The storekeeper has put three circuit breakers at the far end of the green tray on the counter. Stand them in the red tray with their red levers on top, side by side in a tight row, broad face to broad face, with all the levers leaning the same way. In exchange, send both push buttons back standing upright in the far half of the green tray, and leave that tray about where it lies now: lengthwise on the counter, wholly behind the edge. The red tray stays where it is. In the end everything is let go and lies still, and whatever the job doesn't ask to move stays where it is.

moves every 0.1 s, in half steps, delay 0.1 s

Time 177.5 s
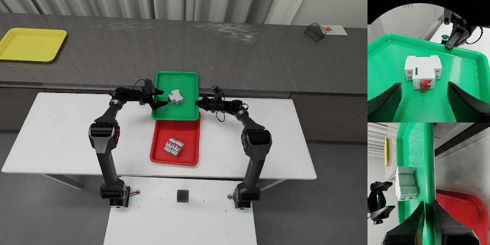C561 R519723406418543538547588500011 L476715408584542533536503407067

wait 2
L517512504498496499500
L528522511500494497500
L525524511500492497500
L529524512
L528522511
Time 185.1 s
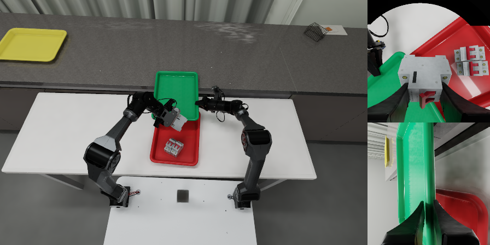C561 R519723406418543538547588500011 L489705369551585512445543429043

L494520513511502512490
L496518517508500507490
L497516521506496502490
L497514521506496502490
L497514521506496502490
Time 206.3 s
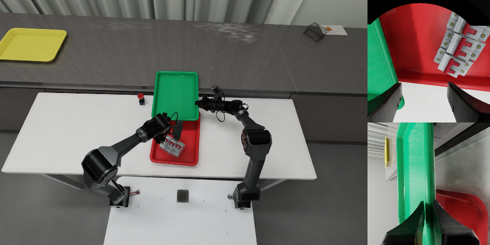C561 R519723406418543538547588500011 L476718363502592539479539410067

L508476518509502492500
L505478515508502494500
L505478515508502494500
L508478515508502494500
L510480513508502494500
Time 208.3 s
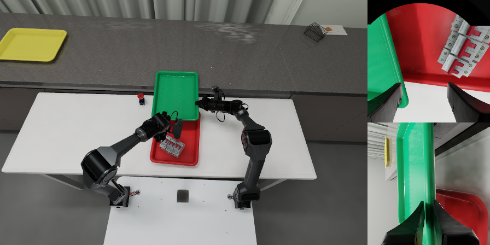C561 R519723406418543538547588500011 L477717364504591541480541411067

L505488510505502497500
L505488510505502497500
L505488510505502497500
L505488510505502497500
L505488510505502497500
L505488510505502497500
L503490508
L503492505
L502496504
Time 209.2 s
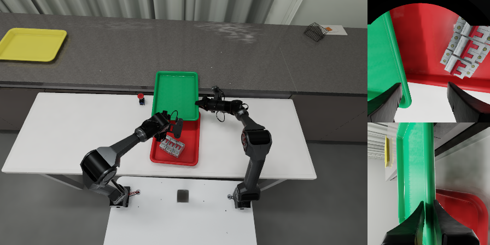C561 R519723406418543538547588500011 L477716365505590542479542412067

L500496503
L500496503
L498494511502494494495
L494492519502490489495
L492490530500480479500
L491488535498476472500
L492486540499470465500
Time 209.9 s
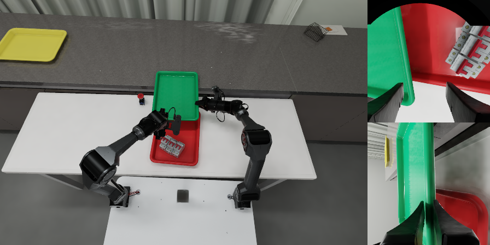C561 R519723406418543538547588500011 L475715369509590543490544411062

L492488543497468463500
L493488544499468462500
L495488546497468461500
L494490547497466461500
L494490550497466458500
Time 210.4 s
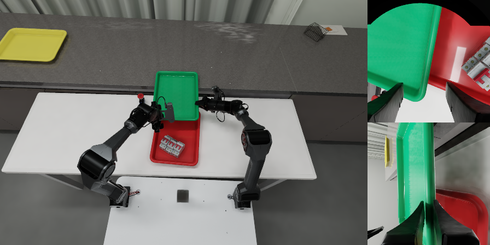C561 R519723406418543538547588500011 L472712377519587545520542411062

L494492550497466458500
L493490552498466456500
L490490555500466457500
L489490556500466457500
L485490558500466457500
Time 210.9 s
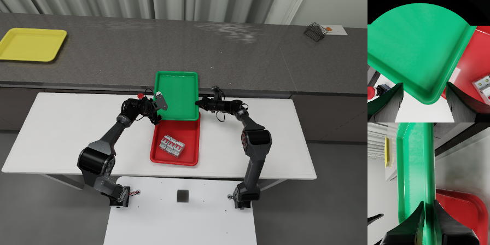C561 R519723406418543538547588500011 L467712386529582549550531419062

L482488558500466457500
L478488563502466457500
L474488564502466457500
L468490568502464457500
L463490568502464457500
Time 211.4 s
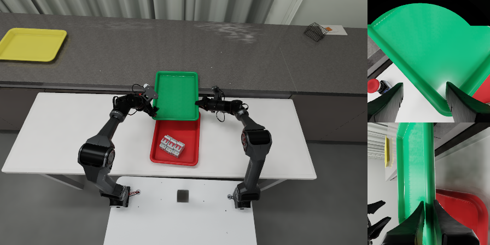C561 R519723406418543538547588500011 L460712398536574556575513435062

L454494569504462459500
L450496568505462460500
L463494552506472468500
L467500545507478477500
L470502538506482481500
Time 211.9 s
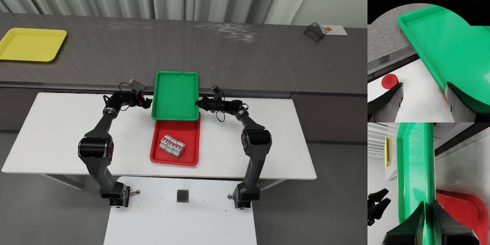C561 R519723406418543538547588500011 L450715408536567565587501451062

L471506533504484483500
L475504529503486484500
L479500524503488487500
L493492518505490488500
L497490516505492488500
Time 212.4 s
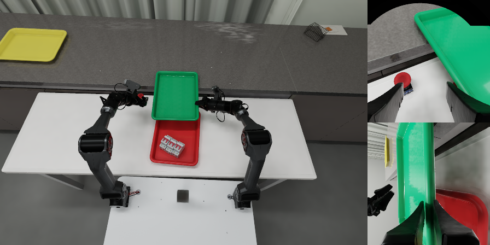C561 R519723406418543538547588500011 L444718412533566567590499456062

L497490513503494490500
L498496511502496491500
L495496512502494491500
L497494513503494490500
L497492513503494490500
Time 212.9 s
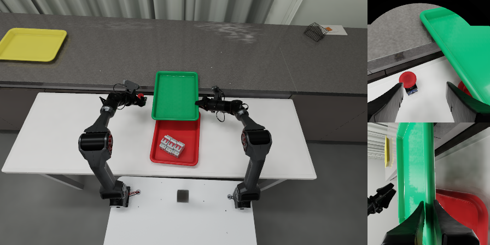C561 R519723406418543538547588500011 L442721414532566568591499458062

L501488508503496490500
L505484507503496490500
L509482505503498490500
L509482505503498490500
L510482503503498490500
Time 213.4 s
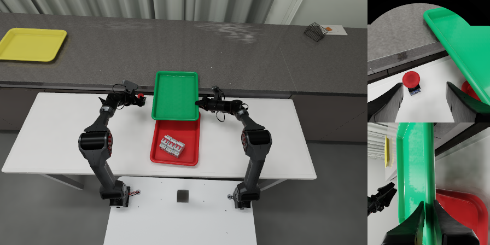C561 R519723406418543538547588500011 L441721414532565569591500458062

L510484503502496489500
L510484503502496489500
L510484503501496490500
L510484503501496490500
L510484503502496489500
L510484503503498490500
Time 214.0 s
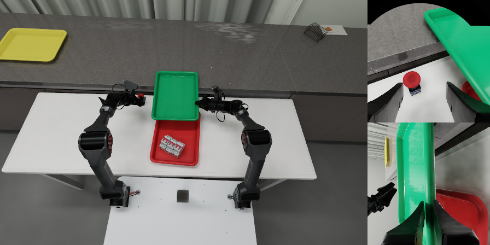C561 R519723406418543538547588500011 L441721415531565569591500459062

L510484503502498491500
L510484503501498490500
L509484502501496490500
L509484502501498490500
L511484502502498489500
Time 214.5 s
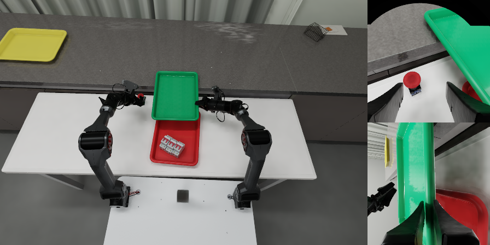C561 R519723406418543538547588500011 L441721415531565569591500459062

L502492507502496491500
L492502512502496491500
L487508515502494494500
L487508518502494494500
L491504516504496493500
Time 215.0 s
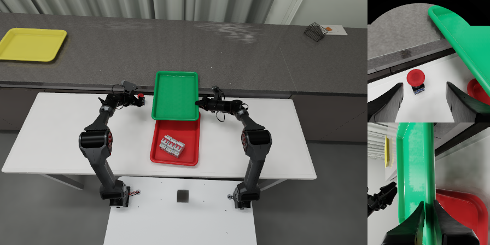C561 R519723406418543538547588500011 L438725416529566569592501460062

L497498513504496493500
L501492511504498493500
L501490511504496493500
L501492511504498493500
L501494511504498493500
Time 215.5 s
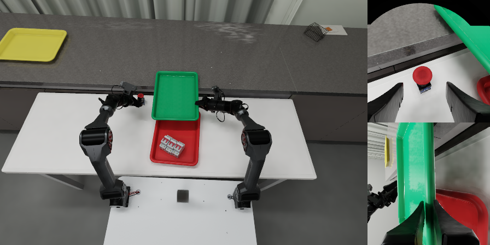C561 R519723406418543538547588500011 L436728417528567569592503460062

L502492510504498493500
L506486508505496491500
L508482507503496490500
L509480505503498490500
L510480503503498490500
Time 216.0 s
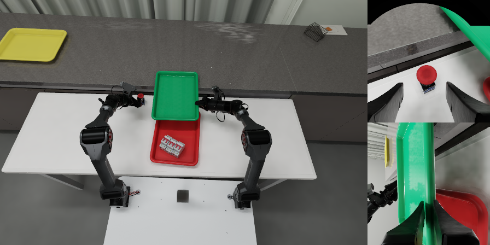C561 R519723406418543538547588500011 L434729418527567569592504461062

L511480502503498490500
L513480503503498490500
L513480503503498490500
L511482502503498490500
L511482502503498490500
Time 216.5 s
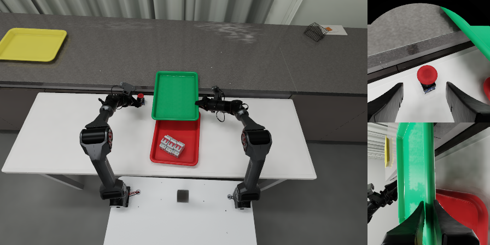C561 R519723406418543538547588500011 L434729419527566570592504461062

L511482502502498489500
L511482502501498490500
L513482500501498490500
L513482500502498489500
L511482502503500490500
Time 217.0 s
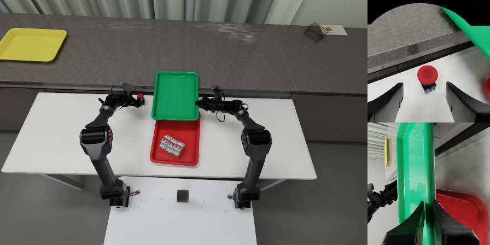C561 R519723406418543538547588500011 L434729418527567570592504461062

L511482502503500490500
L515484505502498489500
L516488506500496487500
L516486506500496487500
L513482506500496487500
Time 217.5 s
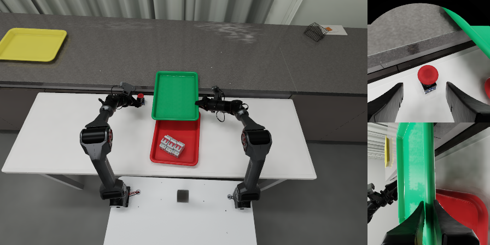C561 R519723406418543538547588500011 L434730419527567570592503461062

L513480503502498489500
L513480503503498490500
L513480503503500490500
L514482502503498490500
L514482502502498489500
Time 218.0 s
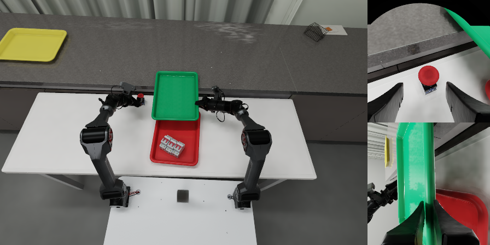C561 R519723406418543538547588500011 L434730419527566570592503462062

L514482502502498489500
L513482500502498489500
L514482502503500490500
L514482502502500489500
L514482502502498489500
L513482500502498489500
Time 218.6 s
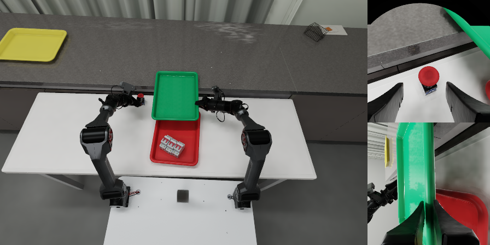C561 R519723406418543538547588500011 L434730419527566570592503462062

L516482500501500490500
L513482500501500490500
L514482502502498489500
L514480502503500490500
L516480500503500490500
L516484503502500489500
